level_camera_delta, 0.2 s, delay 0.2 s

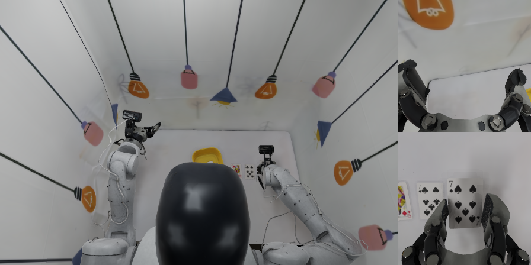R 355 1161 417, 11 85 51, 99 -10 -3, 54. L -230 894 537, 18 29 94, 98 1 -19, 120. Camera 1228, 1 88 47, 100 -1 0

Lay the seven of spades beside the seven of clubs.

R499554493498499500493
